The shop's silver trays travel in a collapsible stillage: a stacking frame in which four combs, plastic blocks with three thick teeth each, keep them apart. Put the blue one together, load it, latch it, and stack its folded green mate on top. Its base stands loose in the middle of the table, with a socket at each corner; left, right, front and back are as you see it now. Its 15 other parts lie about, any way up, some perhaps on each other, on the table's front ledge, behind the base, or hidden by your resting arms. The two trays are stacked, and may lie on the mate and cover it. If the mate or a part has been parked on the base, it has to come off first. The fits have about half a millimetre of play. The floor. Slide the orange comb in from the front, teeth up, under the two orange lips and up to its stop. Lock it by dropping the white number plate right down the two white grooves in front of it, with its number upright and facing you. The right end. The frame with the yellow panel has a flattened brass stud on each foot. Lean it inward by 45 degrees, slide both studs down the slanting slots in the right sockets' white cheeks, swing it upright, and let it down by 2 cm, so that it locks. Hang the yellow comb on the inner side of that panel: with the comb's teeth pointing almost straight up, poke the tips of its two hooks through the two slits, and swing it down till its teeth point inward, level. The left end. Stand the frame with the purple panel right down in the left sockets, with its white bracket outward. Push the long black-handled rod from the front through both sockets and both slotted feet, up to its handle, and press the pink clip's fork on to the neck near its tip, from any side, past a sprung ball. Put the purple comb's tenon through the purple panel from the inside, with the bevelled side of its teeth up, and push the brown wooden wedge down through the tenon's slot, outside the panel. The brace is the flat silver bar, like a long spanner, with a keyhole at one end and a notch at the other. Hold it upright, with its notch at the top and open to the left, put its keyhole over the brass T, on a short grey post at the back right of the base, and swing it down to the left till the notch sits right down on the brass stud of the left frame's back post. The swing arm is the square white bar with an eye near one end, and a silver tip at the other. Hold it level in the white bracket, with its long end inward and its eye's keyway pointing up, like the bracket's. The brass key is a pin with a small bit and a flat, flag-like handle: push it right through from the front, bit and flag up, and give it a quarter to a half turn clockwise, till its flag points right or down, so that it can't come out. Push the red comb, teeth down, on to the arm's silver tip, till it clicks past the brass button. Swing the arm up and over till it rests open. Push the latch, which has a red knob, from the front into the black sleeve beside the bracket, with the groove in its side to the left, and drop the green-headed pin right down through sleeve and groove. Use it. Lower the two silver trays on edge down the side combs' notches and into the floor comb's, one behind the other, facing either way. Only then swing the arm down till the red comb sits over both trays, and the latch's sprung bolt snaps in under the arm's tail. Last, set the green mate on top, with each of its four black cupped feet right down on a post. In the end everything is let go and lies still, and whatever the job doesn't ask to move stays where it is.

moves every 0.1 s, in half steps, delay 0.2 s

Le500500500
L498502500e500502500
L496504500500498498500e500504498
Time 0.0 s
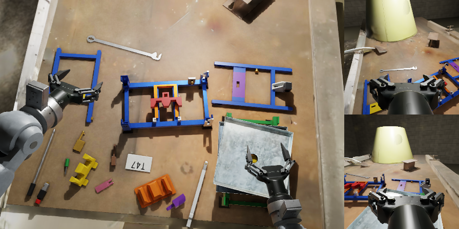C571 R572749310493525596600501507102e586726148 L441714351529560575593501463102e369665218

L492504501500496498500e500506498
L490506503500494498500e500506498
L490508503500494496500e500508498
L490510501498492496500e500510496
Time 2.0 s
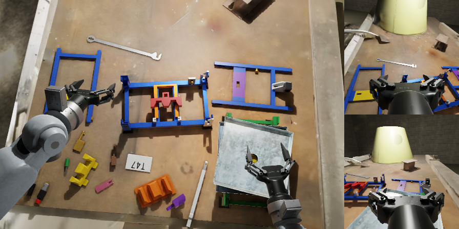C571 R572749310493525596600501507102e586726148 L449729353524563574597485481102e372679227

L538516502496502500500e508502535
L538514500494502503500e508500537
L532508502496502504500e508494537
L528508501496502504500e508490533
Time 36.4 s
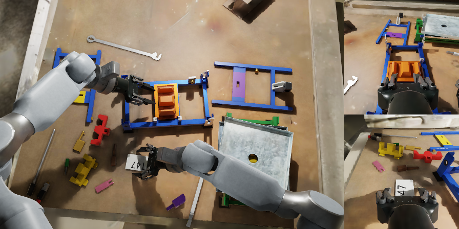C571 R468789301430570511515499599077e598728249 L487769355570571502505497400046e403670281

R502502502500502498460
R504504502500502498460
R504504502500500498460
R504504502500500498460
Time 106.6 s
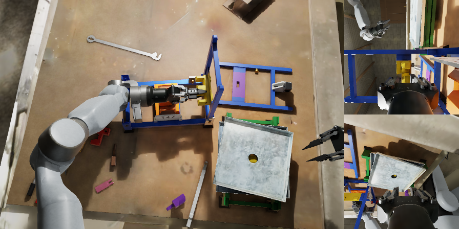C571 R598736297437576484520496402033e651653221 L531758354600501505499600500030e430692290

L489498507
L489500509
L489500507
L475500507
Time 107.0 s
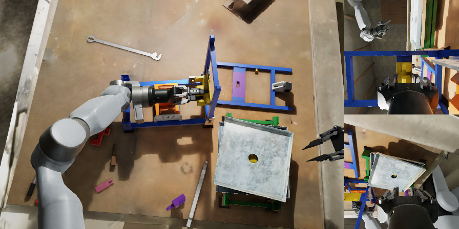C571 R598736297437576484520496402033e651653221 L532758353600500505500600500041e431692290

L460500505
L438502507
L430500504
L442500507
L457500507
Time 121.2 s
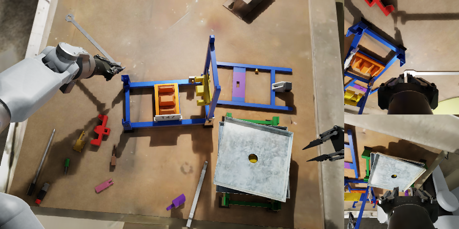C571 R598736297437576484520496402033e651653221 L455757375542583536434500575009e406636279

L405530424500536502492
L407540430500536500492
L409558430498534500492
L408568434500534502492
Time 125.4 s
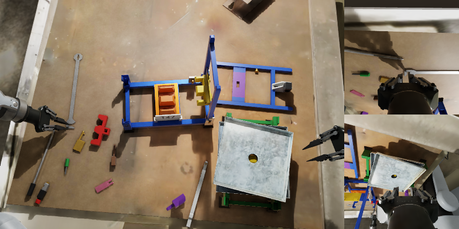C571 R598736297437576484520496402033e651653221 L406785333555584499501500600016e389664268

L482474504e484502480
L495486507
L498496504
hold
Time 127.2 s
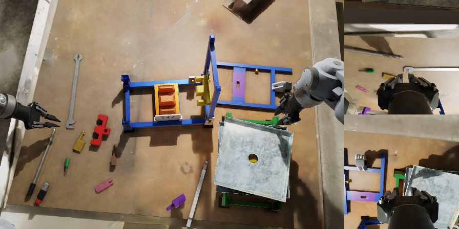C571 R587761334492600496498496400033e628646261 L402778334555584500501500600016e386663264

R480552571502508466500
R485542558501506474500
R495528541502506482500
R497520529502504486500e444516525
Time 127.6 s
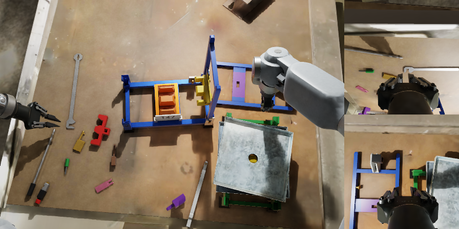C571 R582773349518598497492499400033e606651280 L402778334555584500501500600016e386663264

R501510512501502492500e467504514
R503502506
R506500501
hold
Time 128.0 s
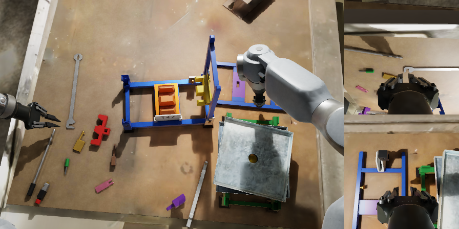C571 R581776354526597498490500401033e595655285 L402778334555584500501500600016e386663264

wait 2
R508516501
R514530500
R514536496
R510522499
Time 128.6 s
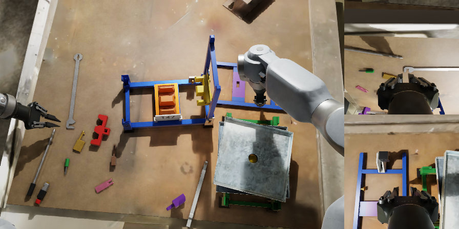C571 R582778354526596498489501401033e595656285 L402778334555584500501500600016e386663264

R508516499
R508518501
R506520497
R504512500
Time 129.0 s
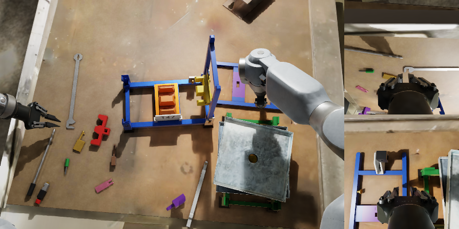C571 R584782354526596498489501401033e595659285 L402778334555584500501500600016e386663264

R504510500
R504512500
R504516498
R504514500
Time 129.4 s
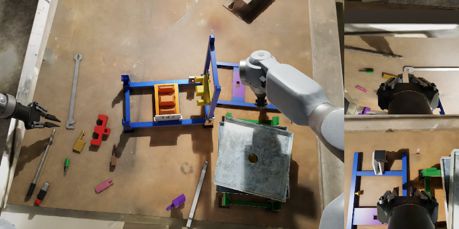C571 R584785354526596498489501401033e595661285 L402778334555584500501500600016e386663264

R502508500
hold
hold
hold
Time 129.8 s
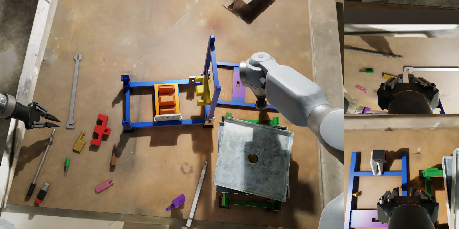C571 R585787354526596498489501401033e595662285 L402778334555584500501500600016e386663264

R500502500500500500467
R500502500500500500467
R500502500500500500479
R500500500500500500487
R500500500500500500487
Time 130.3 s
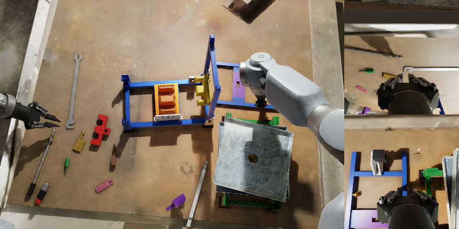C571 R585787354526596498489501401014e595662285 L402778334555584500501500600016e386663264

R500500500500500500487
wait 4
R500486500 L508488497500494496522
R500470500 L513478494497488492522
R502448502 L519466488496484486516
R502436504502502504490 L524462485496482482505
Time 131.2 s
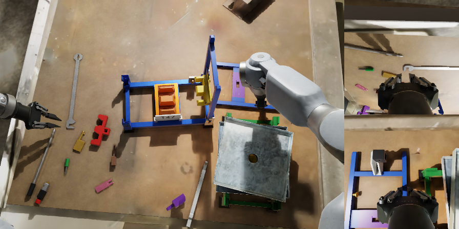C571 R585786353526596497489500401014e596661285 L403777334556583501498500600028e385662262

R502424500507504511490 L524460485496480482500
R499416494510506517490 L527462487494478485500
R499406492512508521490 L533460486494476483500
R495398491515508522490 L536460484492474481500
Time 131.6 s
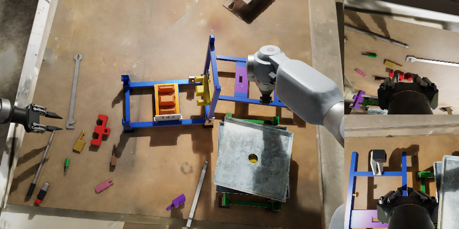C571 R585773353521598500487502401014e602652281 L407769331564576507484504599038e380660254

R494396487513508527490e571430435 L534466482490474483500
R490398483511506529490e566436430 L536468484490474483500
R494410481509504529490 L537470486488474483500
R487422477508504531490 L534472484486474483500
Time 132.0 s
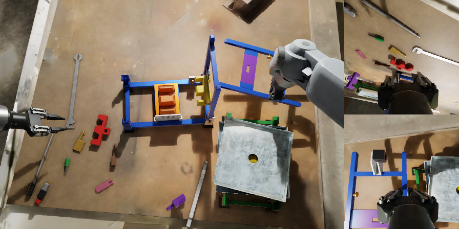C571 R584754350504600507480508402014e617640270 L413762329571569516466514593038e374659242

R481434474504502534490 L537470486488474485500
R475442473502502536490 L538472483488472485500
R474450467500502538490 L544470481486470482500
R472452463499500540490e542510447 L546468479484468482500
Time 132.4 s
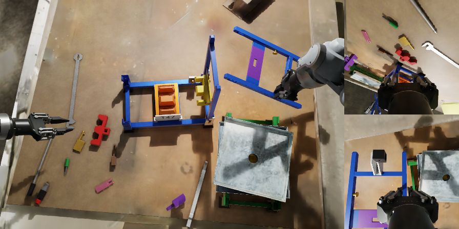C571 R581740345481598511476506403014e630636257 L419757326573564524449527582038e371661230

R464452454495498541490e537514451 L546466479484468482500
R464452448492496539490 L548464480486468482500
R450446435493492543490 L550464478484466482500
R441442424493490545490 L554462476484464480500e507514423
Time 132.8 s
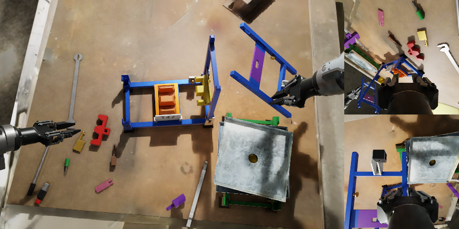C571 R575730336454588507476496403014e638639246 L426751323573558536435543563038e369665213

R436438415491488545490 L556462475483464478500e510508426
R431436409491486545490 L555466470481464478500
R431434407495484543490 L551468472482466480500
R433432405497482541490 L551466474484468480500
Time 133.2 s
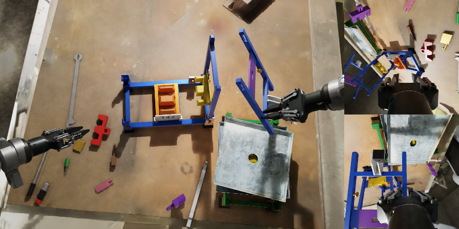C571 R563719320428569498487483402014e645645237 L435744319569554549428559536038e371669198

R435430407498482536490 L546466479485470478500e513492452
R437430411498484532490 L544470477483472478500e510482463
R440434418497484529490 L534478478484476480500
R445438424497484525490 L532480480485480478500
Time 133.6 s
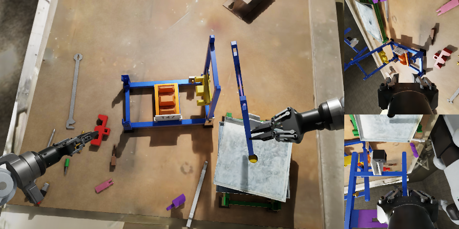C571 R549705302412547487503479402014e649649228 L443738314563550559433574509038e374671186

R442450434496486521490e505520489 L524486485484482480500
R439460441494488521490e502522500 L522490485484486480500
R432474451490490521490 L519488488486486480500e501486494
R431486460488490521490 L515490488486486480500e501484494
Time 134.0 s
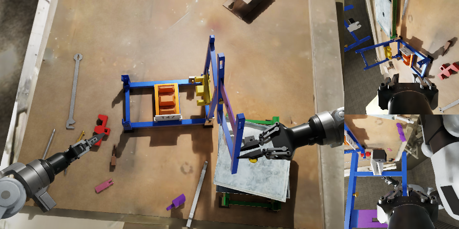C571 R538694288408531477516477404014e650652226 L449735311562548562445583491038e376670181

R428498466485490524490 L515490488484488480500
R426508472483492524490 L513490488482488480500
R423524479479494527490 L513490488479486476500
R422530483477494529490 L513490488479486472500
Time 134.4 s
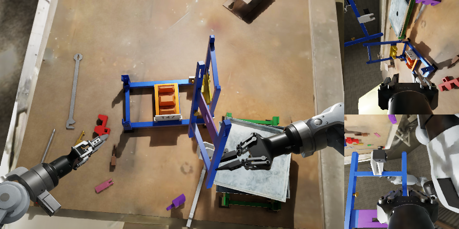C571 R524692281406513470526472408014e647656234 L453732308564546562460589476038e376668180

R422544491475494531490 L511492487477488472500
R423548497474496533490e444602577 L508492485472488471500
R431548498473496531490e443610561 L507492487475490473500
R438540501477498531490 L503494490477492474500
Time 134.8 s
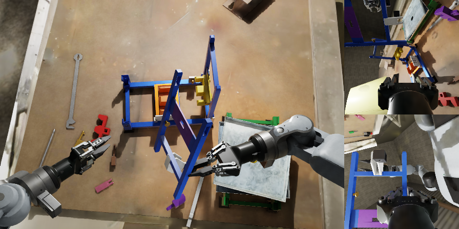C571 R507699279407487467536464414014e639667249 L457730306568543560482589457038e376667179

R448534504483500526490 L499496492479492478500
R456530501484500522490 L499498492482494482500
R476514503491500511490 L499498492482494482500e497482506
R492502501 L497498492482494480500e497482508
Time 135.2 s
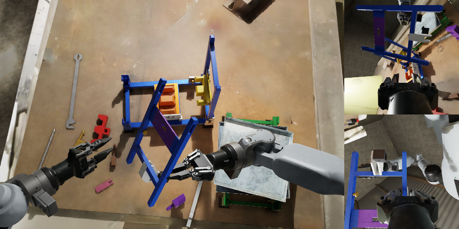C571 R496708279412464469544459420014e628686259 L458728303572539557501582443038e376665179

R502494504e503512492 L499496488475494473500
R502492502e503512490 L496494484468492465500
R502494504 L494494483465492460500
R500494502 L492496481463492458500
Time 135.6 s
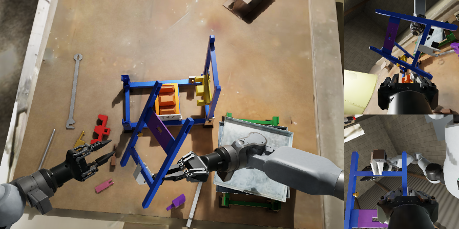C571 R493710279413461470546458421014e625691260 L460726300577534554518569430038e375662181

R500494500 L492500479461492458500
R500494500 L494500479463492456500
R500494500 L495502476466492454500
R500494500 L497506476466492454500e495514511
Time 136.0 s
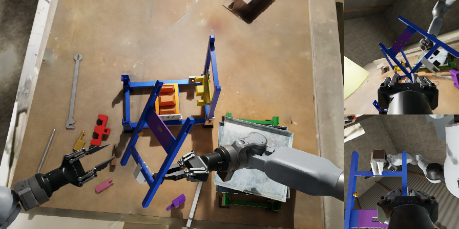C571 R494710279413461470546458421014e625692259 L460723296584522550540538417038e374659183

R500494500 L501512474468494451500e495526513
R502496500e501510492 L503510477474494451500
R502496498e501512492 L507516475479494454500
L513518474481492456500e499554510
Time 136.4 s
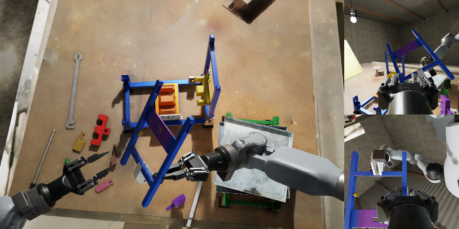C571 R493709279413461470546459421014e625692259 L461722292586504551551505414038e373661186

L519524472485492455500e520602461
L521524473489490453500
L525532473495490454500
L529538469501490458500e578646427
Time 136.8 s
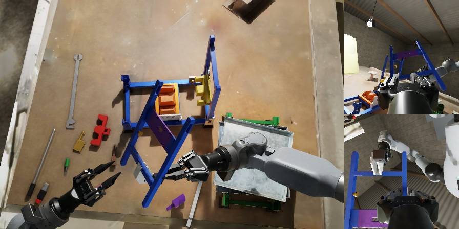C571 R494709279413460470546459421014e626693258 L464724285580479556551473418038e375675187

L516528484499492476500e556592447
L502514500497496494500
L496502504
L498502502
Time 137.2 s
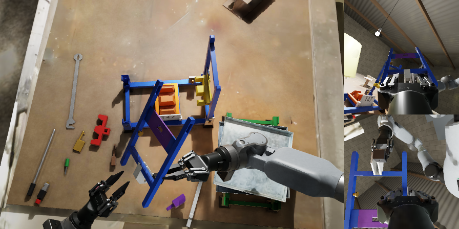C571 R494709279413460470546459421014e626693258 L469729280570462560547462421038e384696177

L498502502
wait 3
L511516489505496487500
L522528477507494477500
L522532479504494479500e587584450
L511522491505494487500e581564450
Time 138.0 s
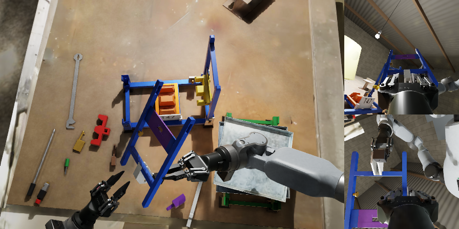C571 R494709279413460470546459421014e626693258 L470730279567456560546461420038e388700176

L500510498503494494500
L500504502
hold
hold
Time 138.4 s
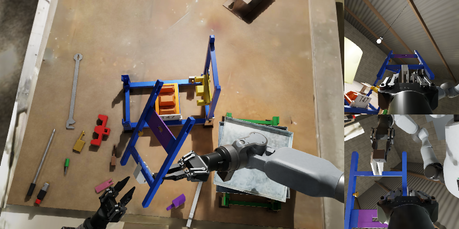C571 R494709279413460470546459421014e626693258 L473734277561450561545459421038e400711169

hold
L508498503
L515498508498498498500
L518492512e539520475
L518486512e549524470
L510482517
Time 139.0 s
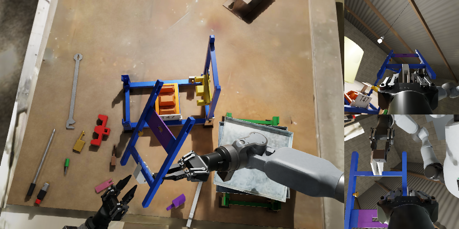C571 R494709279413460470546459421014e626693258 L475734278560450562546458422038e401712169

L512484517
L516484516e543522485
L518484514e556526477
L512482517
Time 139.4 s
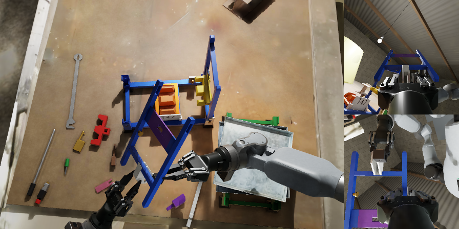C571 R494709279413460470546459421014e626693258 L478731281560450563546458422038e408716165

L512482519
L509488509e529514493
L504494502e529512489
hold
